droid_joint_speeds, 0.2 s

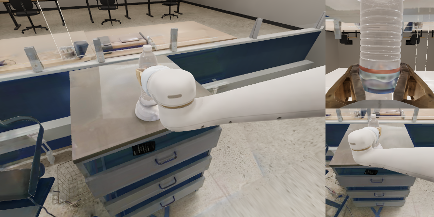R joints 21 2 34 100 -85 63 -83, 675 9 175, 97 -15 -22, 15 99 -1, 58. Camera 202 191 432, 68 -34 -65, -45 -89 0

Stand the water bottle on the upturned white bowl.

[-0.02, -0.01, 0.00, -0.01, 0.04, -0.06, -0.05, 0.48]
